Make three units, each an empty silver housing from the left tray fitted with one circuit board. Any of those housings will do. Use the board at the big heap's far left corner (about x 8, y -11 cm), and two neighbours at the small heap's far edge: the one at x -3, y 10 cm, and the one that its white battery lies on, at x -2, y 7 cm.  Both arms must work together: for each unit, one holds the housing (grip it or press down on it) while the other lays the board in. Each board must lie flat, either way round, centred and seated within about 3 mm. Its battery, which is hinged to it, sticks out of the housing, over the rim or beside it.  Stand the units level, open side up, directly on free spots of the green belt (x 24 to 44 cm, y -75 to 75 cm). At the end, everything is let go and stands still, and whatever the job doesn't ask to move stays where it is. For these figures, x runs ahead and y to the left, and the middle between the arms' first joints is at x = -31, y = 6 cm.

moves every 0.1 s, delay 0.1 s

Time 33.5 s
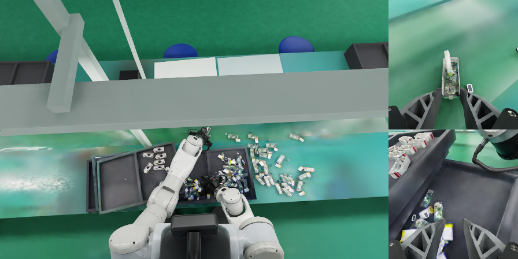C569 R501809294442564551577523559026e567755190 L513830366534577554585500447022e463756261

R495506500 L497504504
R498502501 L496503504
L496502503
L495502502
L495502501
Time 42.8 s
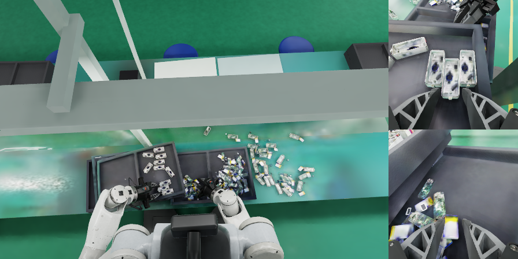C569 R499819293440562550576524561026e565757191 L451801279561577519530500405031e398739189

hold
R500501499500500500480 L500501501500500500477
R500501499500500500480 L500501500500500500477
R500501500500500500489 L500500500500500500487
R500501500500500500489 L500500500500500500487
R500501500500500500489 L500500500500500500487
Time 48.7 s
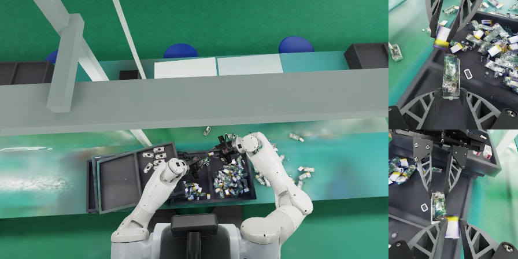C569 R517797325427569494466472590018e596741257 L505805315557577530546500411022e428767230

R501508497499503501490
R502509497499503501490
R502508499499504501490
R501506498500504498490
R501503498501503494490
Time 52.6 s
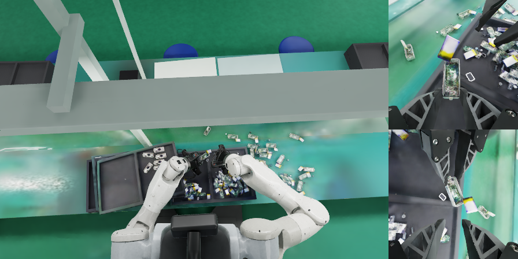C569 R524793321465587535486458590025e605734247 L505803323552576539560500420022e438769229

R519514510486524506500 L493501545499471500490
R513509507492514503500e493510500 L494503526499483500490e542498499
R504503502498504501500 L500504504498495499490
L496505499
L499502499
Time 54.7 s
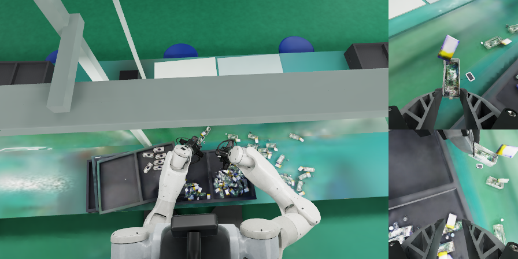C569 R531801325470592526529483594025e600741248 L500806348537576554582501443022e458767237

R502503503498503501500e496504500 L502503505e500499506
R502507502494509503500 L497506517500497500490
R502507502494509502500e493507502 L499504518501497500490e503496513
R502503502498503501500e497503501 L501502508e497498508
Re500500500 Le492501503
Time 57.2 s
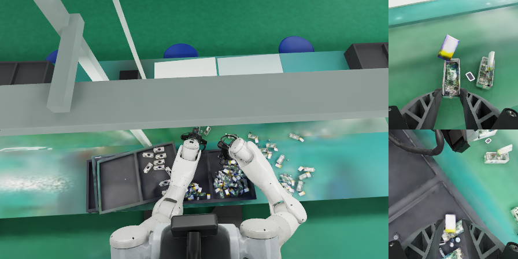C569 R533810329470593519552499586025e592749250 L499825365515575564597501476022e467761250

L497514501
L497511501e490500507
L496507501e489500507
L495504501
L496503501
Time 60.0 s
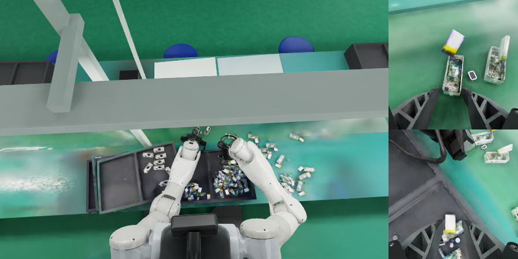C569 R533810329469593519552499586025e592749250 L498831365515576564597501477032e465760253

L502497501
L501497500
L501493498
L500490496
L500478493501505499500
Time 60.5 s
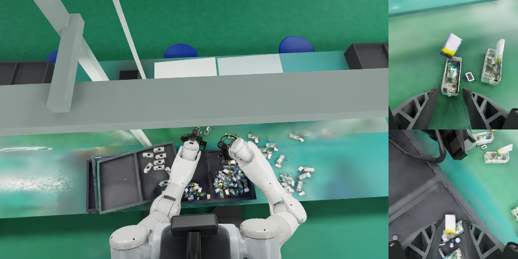C569 R533810329469593519552499586025e592749250 L499829364515575564597500477032e462762250

L500468489502510498500e476513484
L500455485505516498500e461515483
L502445481507521497500
L498445475506524497500
L493448470505525498500
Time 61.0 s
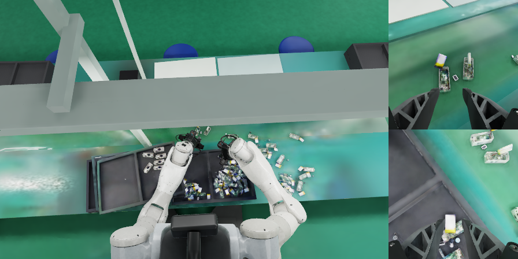C569 R533810329469593519552499586025e592749250 L499810356534571561588499452032e448766244

L483458463504523499500
L477466458502521500500
L469476452500519502500
L465480450500518502500
L463483449499518502500
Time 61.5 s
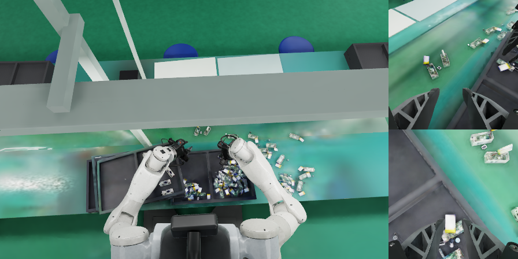C569 R533810329469593519552499586025e592749250 L487794335555570545563501422032e416760237

L462483449499518503500
L462484450499517503500
L463486450499516502500
L465493453499513502500
L467500456498510503500
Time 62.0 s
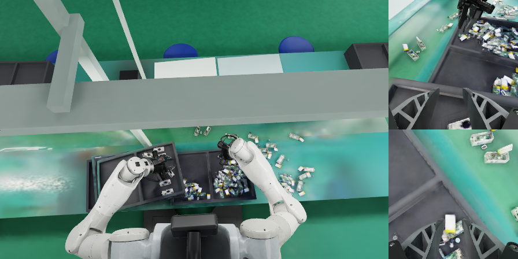C569 R533810329469593519552499586025e592749250 L468786309563573526537501407032e391742222

L471508459498506503500e483470465
L472512462499503502500e489473463
L476514466499501502500
L479513472
L486509480
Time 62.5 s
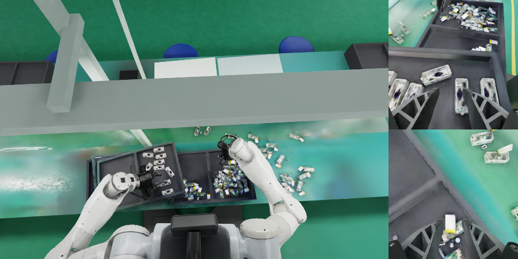C569 R533810329469593519552499586025e592749250 L454791290562576520530501404032e383728206

L491506487499500501500
L496502494
L499500498
hold
hold
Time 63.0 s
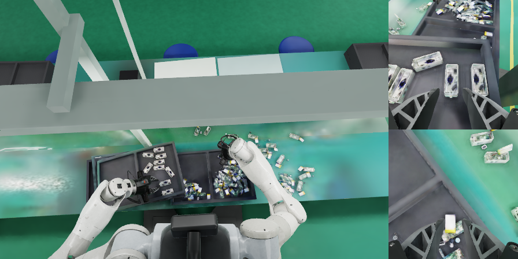C569 R533810329469593519552499586025e591749250 L451793285561577519530500404032e384725201

R499504500 L502503501
R498509500 L504507501
R498515500499500499500 L503513502
R498519500 L503516503
R499517501499499499500 L502514503
R501513500 L500512502
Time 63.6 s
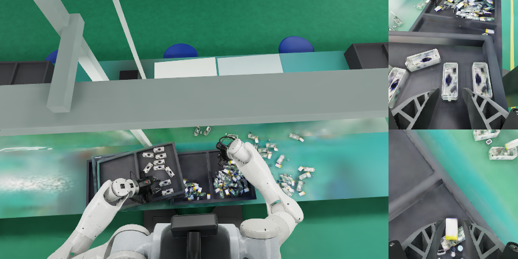C569 R532817329470594518551500586025e589751250 L453798286562577519529500404032e384727203

R501508501 L499508502
R501505501 L499506501
R501503500 L499502502
L499501501
hold
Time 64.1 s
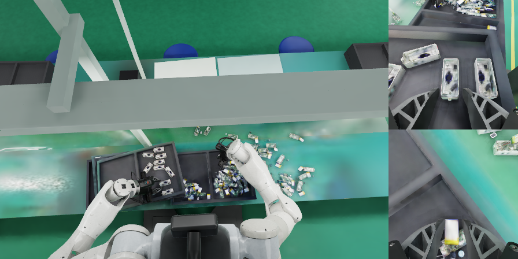C569 R532820329470594518551500586025e588752250 L453801286561577519529500404032e384728203

hold
hold
R500500500500500500480 L500500501500500500476
R500500500500500500480 L500500501500500500476
R500500500500500500489 L500500500500500500486
R500499500500500500489 L500501500500500500486
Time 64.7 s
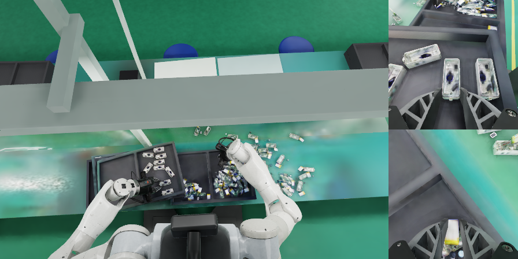C569 R532820329470594518551500586017e588752250 L453801286561577519529500404022e384728204

R500499500500500500489 L500501500500500500486
L500500500
L500499500
L500495500
L500491500
L503485499
L505481499
R500496501 L512482502500506500490
R500492501 L518485505500511500490
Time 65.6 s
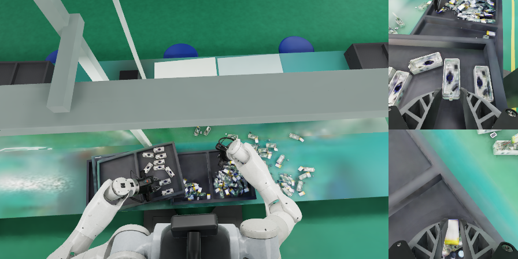C569 R532820329470594518551500586017e589751250 L454795287562577518528500404022e384727205

R499485500 L524489511500517500490
R498480498500498501490 L527494515500521500490
R494477493499493503490 L528496520501525500490
R492476488498489504490e508492501 L529497521501528499490
R486479479497483507490e508492501 L529498522501528500490
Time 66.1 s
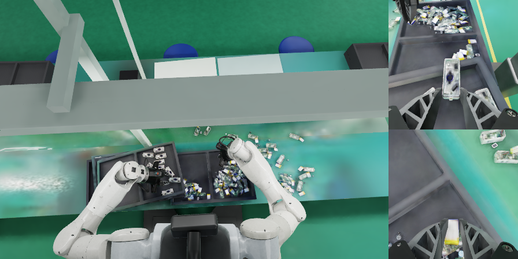C569 R531811326467593514545503589017e592748251 L467792292564576494491499400022e387736226

R482482475496479509490 L529499522501528500490
R482485470495476509490 L530502522501526500490e532504562
R480485468495474510490 L529506522500523500490e531493560
R480486467494474510490 L529514521500517501490
R480486468494474510490 L531520522500512501490
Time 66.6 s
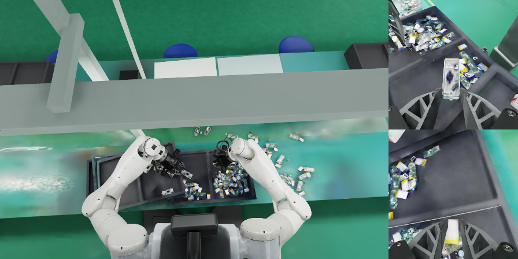C569 R521802309451586485499517599017e594744254 L485794303554576465445501417022e405743258

R479488471494475510490e498490519 L529525518499507501490
R477489473494477510490e496490522 L525525517e527495524
R481493482496481506490 L517520512e515491518
R481494489497485505490 L510513509
R484497497498492504490 L505506505
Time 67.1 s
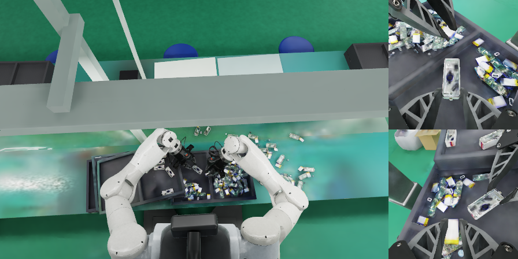C569 R510797297450576458460523589017e592742262 L496804310551576461440500420022e417742270

R488500503499497502490e496492515 L501502502
R494501503e500490511 Le495490505
R500501502 Le495490505
L498499501
hold
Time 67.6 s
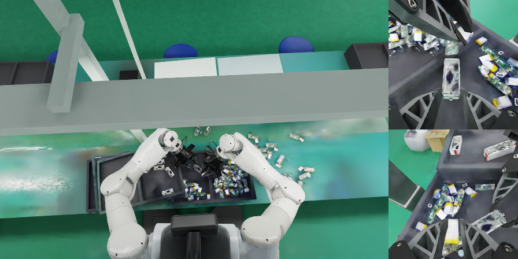C569 R507797297450574456457523587017e589741266 L496805311551577461440500420022e418740272

hold
hold
hold
hold
hold
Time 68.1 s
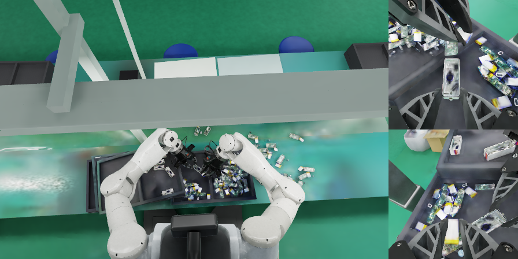C569 R507797297450574456457523587017e589741266 L496805311551577461440500420022e418740272

hold
R498500502499500501490
R495500504497500502490
R489500508494501505490
R486500511491501507490e486495518
R486501513491501507490e486493521
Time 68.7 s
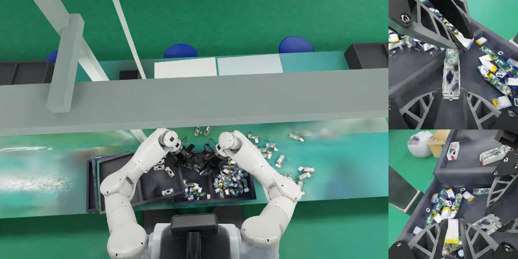C569 R504796299445568451456526586017e586741268 L496805311551577461440500420022e418740272

R489503514492501505490
R490503509493501505490
R493503507494501505490
R496502504496501504490e495493510
R497501504498501503490e499489510
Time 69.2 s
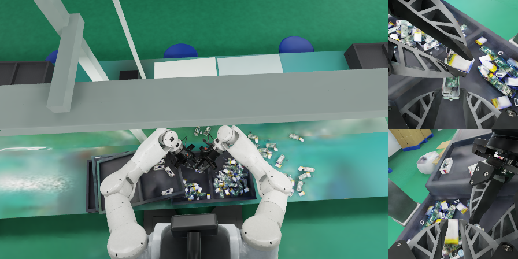C569 R499797303438555444454532583017e579741275 L496805311551577461440500420022e418740272

R501503502
R501501500
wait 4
R499501500
R499503500
R500505501
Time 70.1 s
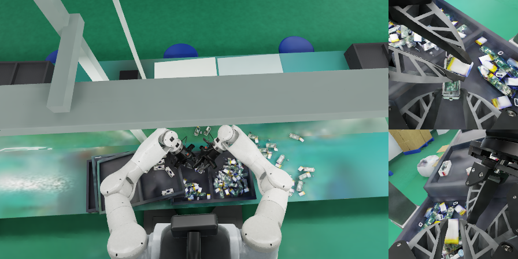C569 R498798304437554444454532583017e578738278 L496805311551577461440500420022e418740272

R501507501e499492507
R502507501e500490508
R505506502501499499490
R503505503
R502504502501501500490
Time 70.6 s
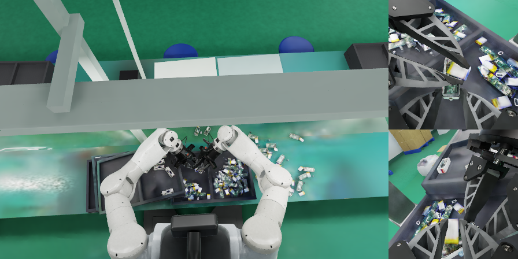C569 R499800305437554444454532583017e578736279 L496805311551577461440500420022e418740272

R501504501501502500490e505493502
R501505501501503499490e507492502
R503505499
R503505499500502499490
R503504498
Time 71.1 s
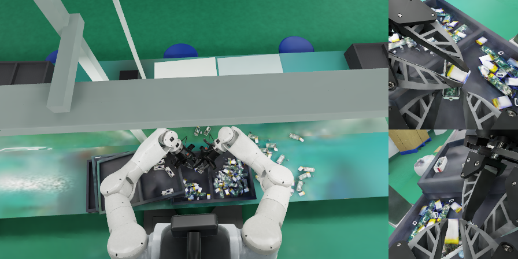C569 R498801305435554446456531584017e579734280 L497805311552577461440500420022e418740272

R503505497
R502504498499501500490e502494503
R500502498e501493504
R501503500
R500502501
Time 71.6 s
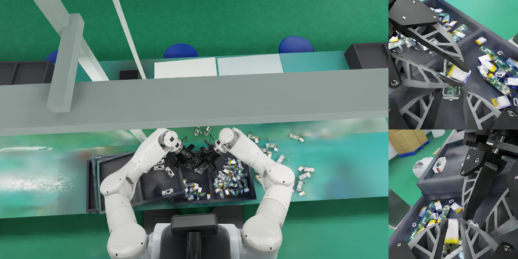C569 R498802304434553447458531585017e580733280 L496805311551577461440500420022e418740272

R500502501
R500502501
hold
Re499495504
Re499495503
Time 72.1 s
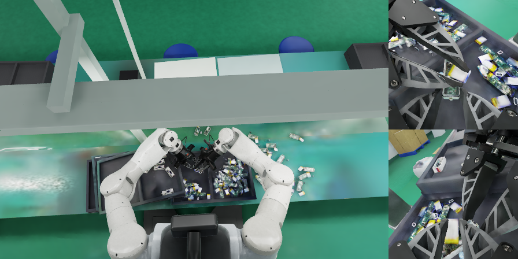C569 R498802304434553447458532585017e580733280 L496805311551577461440500420022e418740272

R501502500
hold
hold
hold
R501501500500500500514
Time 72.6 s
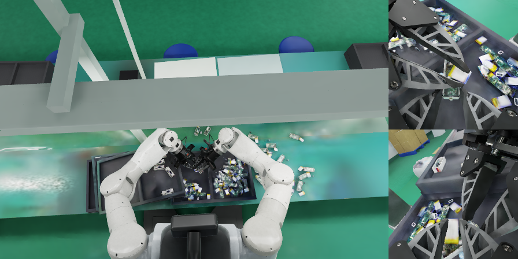C569 R498802304434554447457531585017e580732281 L496805311551577461440500420022e418740272

R501501500500500500509
R500501500500500500505
R500500502
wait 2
R501500502
R501500503
R505497505
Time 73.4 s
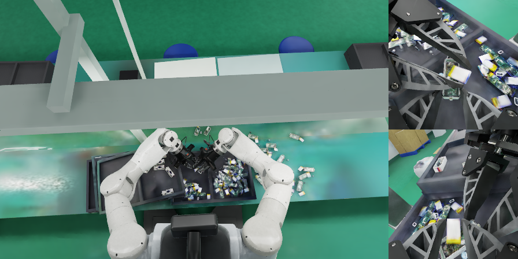C569 R498802304435553446457532584023e580731281 L496805311551577461440500420022e418740272

R508494507 Le496489506
R517488509 L500501501500499500490e493487506
R524483510e515483500 L496502503501497501490
R532474505e523478496 L495504508501489501490
R536471499 L497503511500484500490
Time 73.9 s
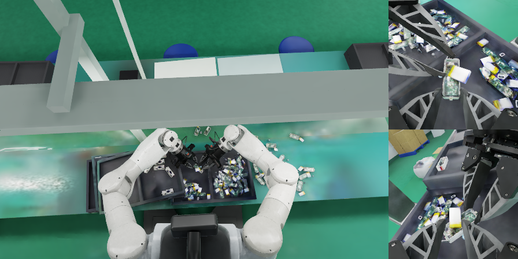C569 R508797307435554447458532585024e585727280 L497804312554576465445501416022e415737272

R535472496 L497502514499478500490
R531474493 L497502517499473500490e479499486
R522480495 L495502518500471500490e479501483
R514486496 L495502517500471501490
R505491498 L496502516499471500490
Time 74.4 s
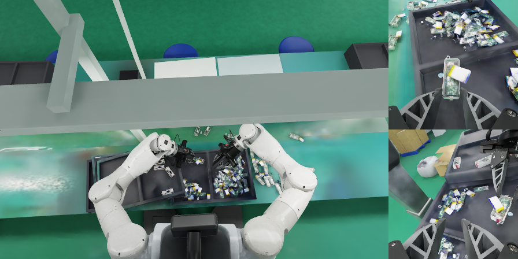C569 R522787305435554447458532585024e595720275 L495804322565576494489501401022e407740264

R500494500e502490503 L497502517500471500490
R498495500e500489505 L496503517500471501490
R500497499 L496503516499471500490
R499497499 L496503516499471500490
R498497500 L496504515499471501490
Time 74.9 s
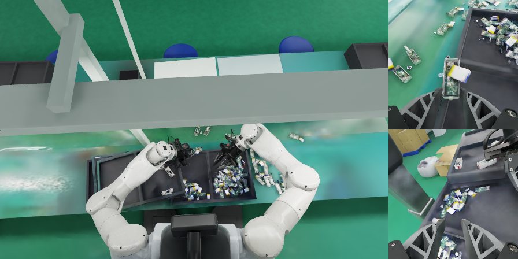C569 R522786305434554447458532585024e596717276 L493803333559575528542501409022e407748253

L498503514499472500490e524529478
L498504514499472500490e532531478
Re499490504 L498504514499472501490
Re499489505 L499503514499472501490
L500503514499472500490
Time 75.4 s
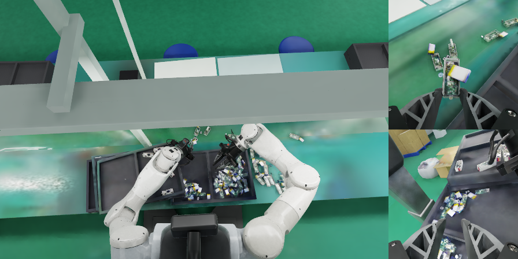C569 R522786305434553447457532585024e596716276 L490803341539575553580501440022e422761244

L500503514499472500490
L500503515499472501490
L502503514499473501490
L502505516499474501490e550498506
Re499491504 L502506516499475501490e543493513
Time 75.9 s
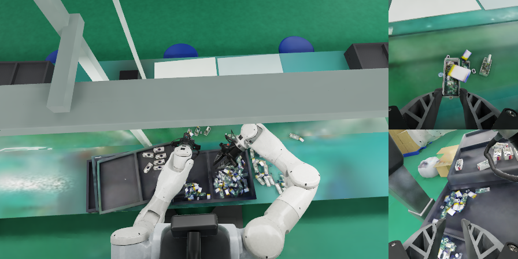C569 R522786305434554447457532585024e596714277 L487803351505575566600498495022e450767241

Re499490504 L503513518499481501490
R502501500 L504520519500487502490
L501533520500493503490
L503539520500498502490
L501538517
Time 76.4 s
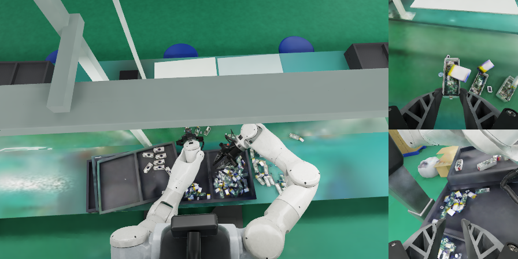C569 R522786305435554447457532585024e595712278 L487816361490576565598497518022e461763248

L501534514499501503490
Re498492504 L501525510499501503490
Re498491504 L501518506500501503490
L501511504501501503490
L500507503500501503490
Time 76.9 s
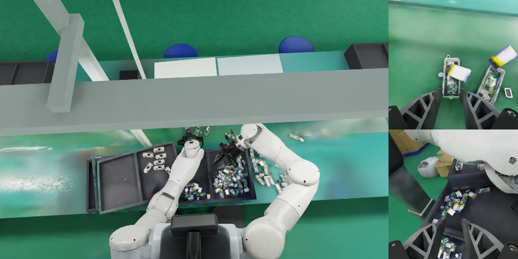C569 R522786305435554447457532585024e595711279 L487829364490576564598497519022e462760255

L500502503
L500502502
L499502501
hold
hold
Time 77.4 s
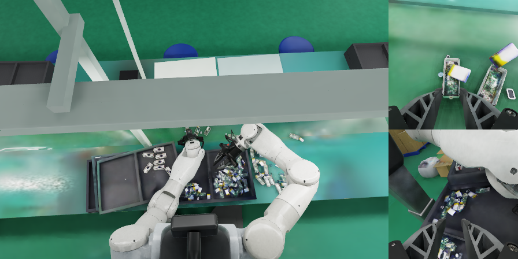C569 R522786305434554447457532585024e595710279 L487830365489576565598498519022e462759256

hold
L499501500500501502514
L499501500500501502511
L499501500500501502507
L499497502
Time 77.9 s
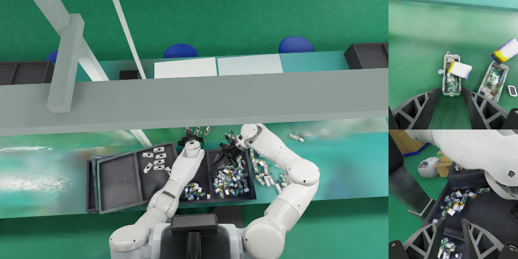C569 R522786305434554447457532585024e595710279 L487832364490576564598498518032e462759256

L499497502
L500498502
L500498501
L500498499
L500492497
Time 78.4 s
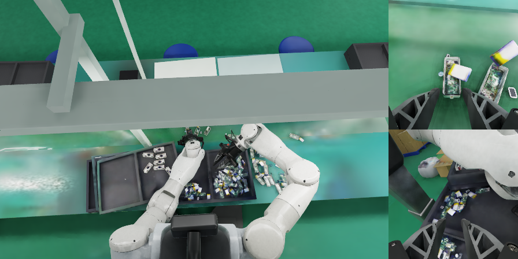C569 R522786305434554447457532585024e595710279 L487831365489575565598499518032e462759256

L501488494
L502475491
L502466487
L502460487
L501459486
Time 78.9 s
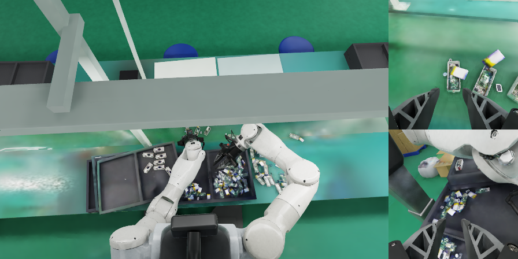C569 R522786305434554447457532585024e595710279 L487818360488576564598500518032e461762250

L501468489
L501478492
L501490496e495501499
L501497498e495500502
hold
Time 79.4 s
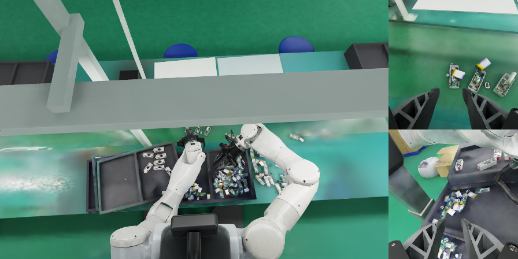C569 R522786305434554447457532585024e595710279 L488809356489576564598499518032e461764246

hold
hold
hold
hold
hold
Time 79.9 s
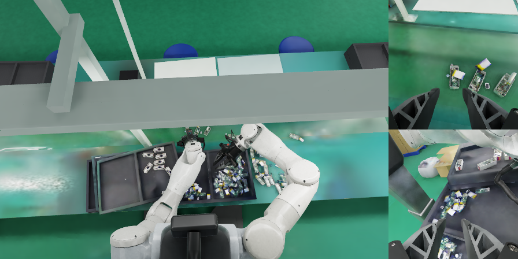C569 R522786305434554447457532585024e595710279 L488808356489576564598499518032e460764246

hold
hold
hold
hold
hold
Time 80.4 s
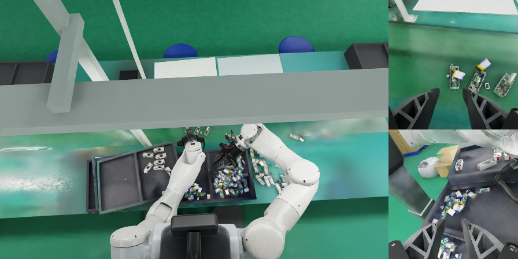C569 R522786305434554447457532585024e595710279 L488808356489576565598499518032e460764246

hold
hold
hold
hold
hold
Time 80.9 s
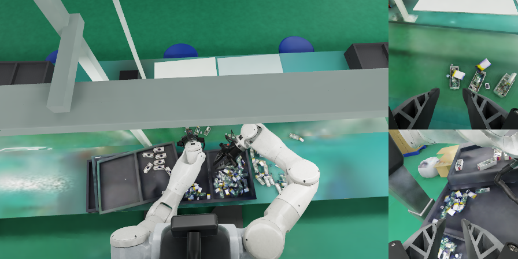C569 R522786305434554447457532585024e595710279 L488808356489576565598499518032e460764246

done
